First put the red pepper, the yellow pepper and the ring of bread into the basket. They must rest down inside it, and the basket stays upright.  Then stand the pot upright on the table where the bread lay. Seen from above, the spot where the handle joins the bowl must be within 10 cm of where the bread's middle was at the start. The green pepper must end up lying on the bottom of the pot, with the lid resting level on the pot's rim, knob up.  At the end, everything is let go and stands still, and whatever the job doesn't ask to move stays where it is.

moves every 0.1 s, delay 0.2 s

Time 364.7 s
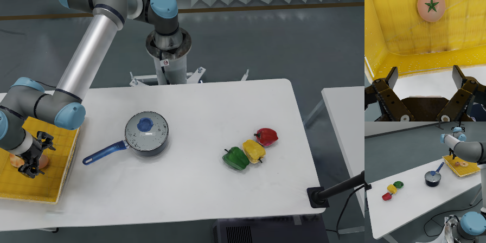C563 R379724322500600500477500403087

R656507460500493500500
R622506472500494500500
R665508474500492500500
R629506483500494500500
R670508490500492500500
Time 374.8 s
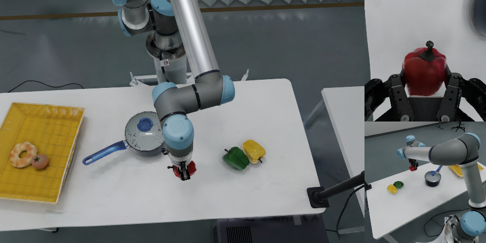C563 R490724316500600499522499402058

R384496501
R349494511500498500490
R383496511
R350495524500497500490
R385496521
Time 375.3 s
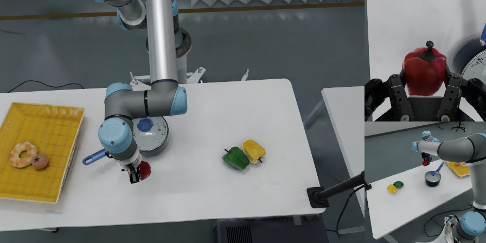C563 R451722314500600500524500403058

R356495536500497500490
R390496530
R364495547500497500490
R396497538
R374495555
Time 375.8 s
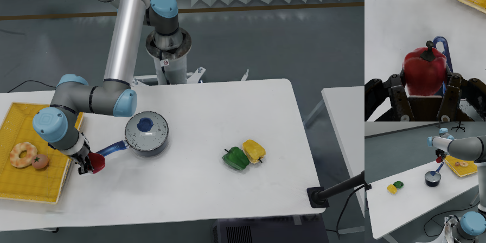C563 R411720322500600499526499404058

R405497544
R386496560501498500490
R377495574501497500490
R400496562
R397496572
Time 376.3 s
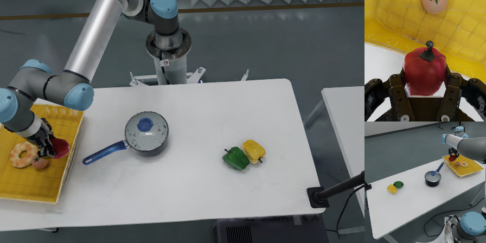C563 R377719336500600499528499404057

R403496574501498500490
R408496576
R420497570500498500490
R440498555
R461499537
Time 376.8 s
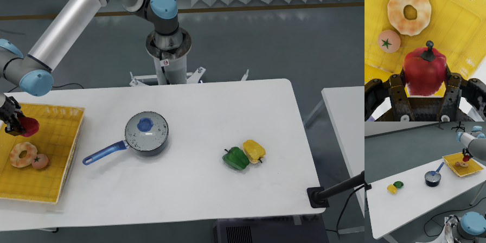C563 R346717358500600500531500405057

R478500522
R489501511
R495501505
R498502502
R499502501
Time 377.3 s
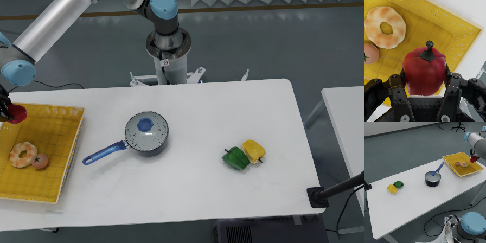C563 R334716369500600500532500405057

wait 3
R499520499
R498559498
R499597499
R501607501
R502586502
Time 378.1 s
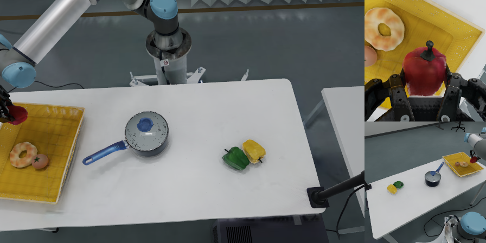C563 R333721369500600500532500405057

R503557503
R502532503
R502516502
R501508501
R501504501
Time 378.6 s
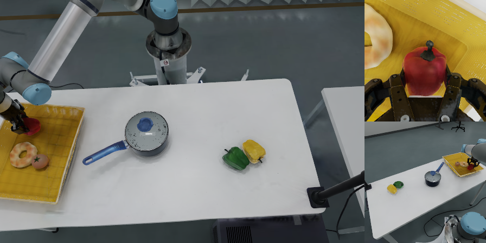C563 R334744369500600500532500405057

R501502500
hold
hold
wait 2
R500499500500500500519
R500499500500500500519
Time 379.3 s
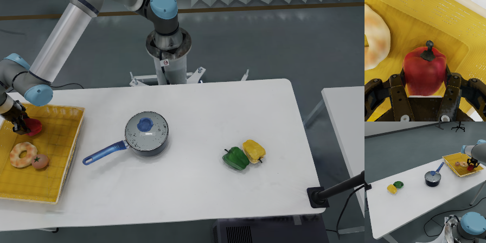C563 R334746370500600500532500405057

R500498500500500500519
R500498500500500500519
R500498500500500500516
R500498500
R499498500
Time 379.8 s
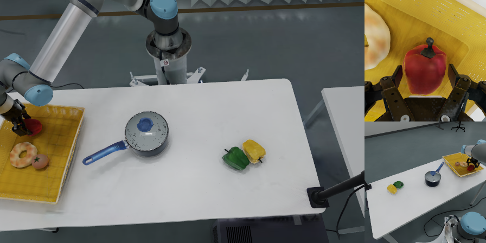C563 R334746370500600500532500405076

R499498499
R499498499
R499498499
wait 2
R499475499
R499430499
R500407500
R500417500
R501441501
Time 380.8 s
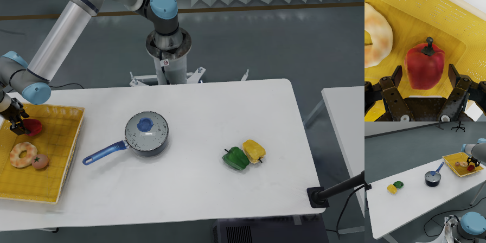C563 R334740369500600500532500405076

R501466501
R501483501
R500491500
R500495500
R500497500
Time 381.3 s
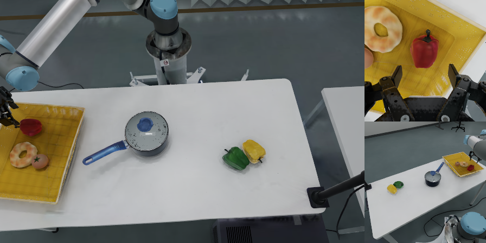C563 R334723370500600500532500405076

hold
R505499495500498500500
R519500481500493500500
R541502459500485500500
R570504435500476500500
R602507412500466500500
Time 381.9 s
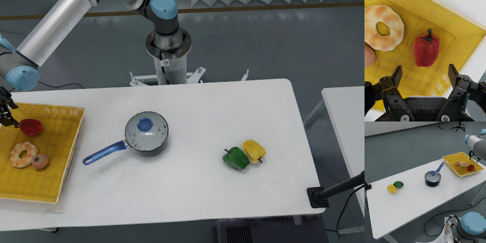C563 R335722368500600500534500406076

R589507426500471500500
R615508415500463500500
R588506438500472500500
R621508426500463500500
R595507444500472500500
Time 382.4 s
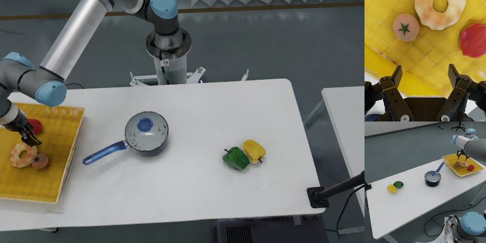C563 R360724346500600500560500420076

R634509432500461500500
R606507449500470500500
R648509441500459500500
R617507457500468500500
R660509453500457500500
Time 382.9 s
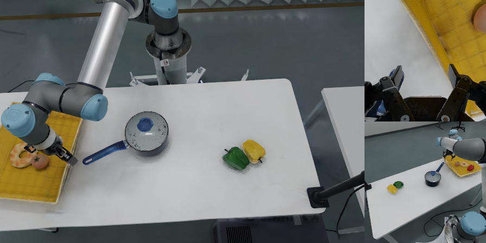C563 R394726326500600500584500445076

R625507467500467500500
R667509468500456500500
R630508478500466500500
R669510484500456500500
R631508491500466500500
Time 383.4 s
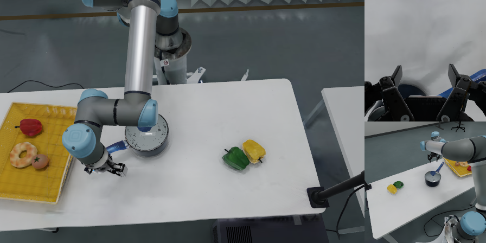C563 R436728312500600500598500482076

R667510500500456500500
R628507504500466500500
R661509515500458500500
R623507515500468500500
R651509528500460500500
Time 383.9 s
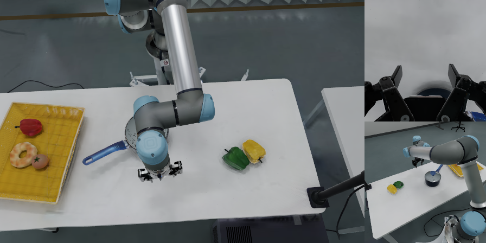C563 R481731309500600500597500522076

R614507525500470500500
R636508538500463500500
R602506531500472500500
R619507543500467500500
R624508552500464500500
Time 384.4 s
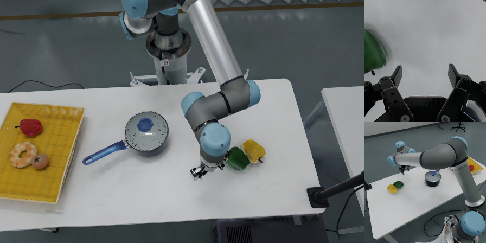C563 R521733316500600500583500556076

R599506544500471500500
R597506547500471500500
R583506544500475500500
R566505537500480500500
R546504527500486500500
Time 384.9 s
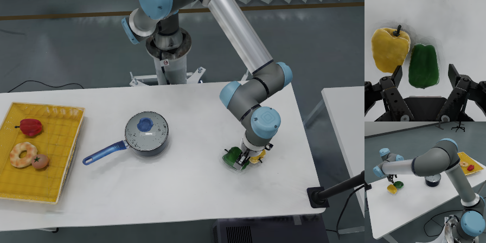C563 R554735329500600500561500580076

R527502517500492500500
R514501509500496500500
R507501505
R503501503
R501501502
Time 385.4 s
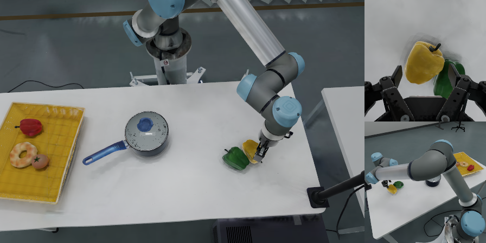C563 R568735336500600500549500587076

hold
hold
hold
R500506500500499500512
R500512500500499500512
R500514500500499500512
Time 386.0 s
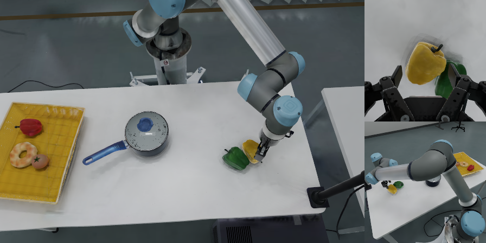C563 R568736336500600500549500587076

R500519500500500500512
R500523500
R500525500
R500526500
R500527500
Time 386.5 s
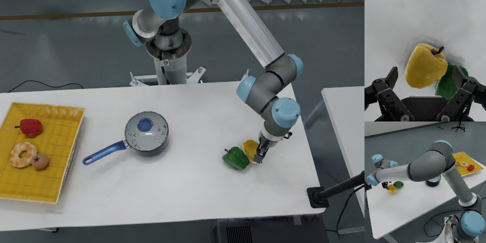C563 R568739336500600500548500588088

R500526500
R500526500
R500525500
R500521500
R500518500
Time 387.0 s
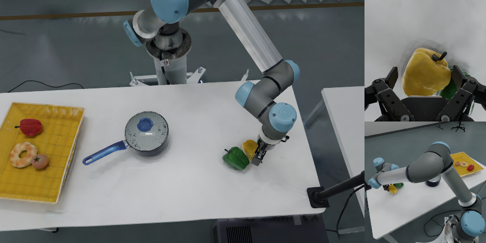C563 R568746336500600500548500588088

R500513501500500500460
R499509501500500500460
R499506501500500500460
R499503500
R500502500500500501460
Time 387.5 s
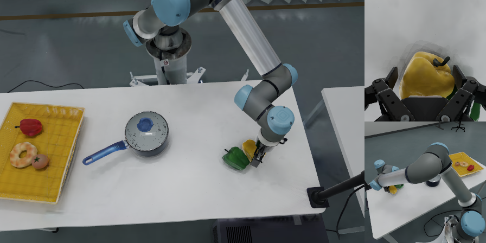C563 R568750336500600500548500588081

R499501501501500501460
R499498501501500501460
R499496501501500501460
R499490500
R500484499
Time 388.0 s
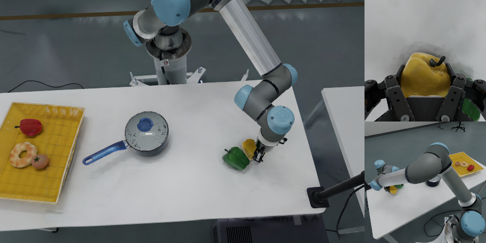C563 R568750337500600500548500588067

R500479499
R500476499
R500475499
R500474499
R500478499
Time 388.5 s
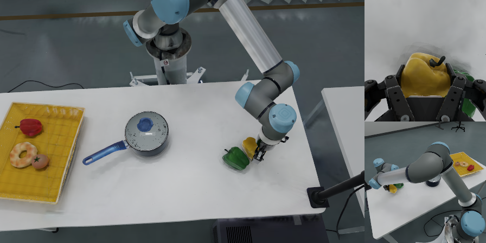C563 R568746337500600501548500588067

R500478499
R500477499
R500476499
R500475499
R500474499
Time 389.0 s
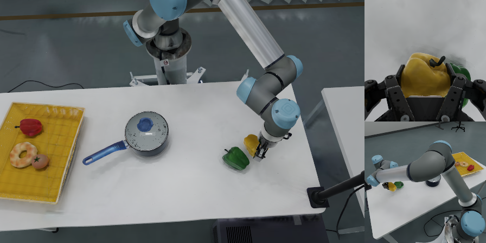C563 R568740337500600501548500588067

R500474499
R500478499
R500484499
R500489499
R500494499
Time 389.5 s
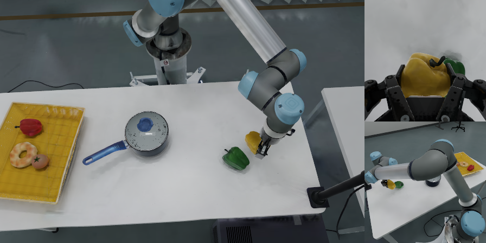C563 R568732337500600501548500588067

R500496499
R500498499
R500498499
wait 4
R493499495
R474498486
R443496472
R404494458
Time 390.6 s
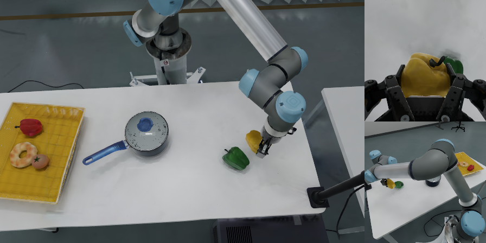C563 R568730336500600501548500588067

R363492448
R382494458
R352493458
R388495472
R353493473
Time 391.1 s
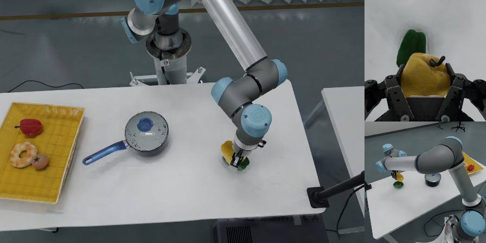C563 R540728324500600500548500588067

R386495482
R346493485
R379495491
R339493499
R375495503
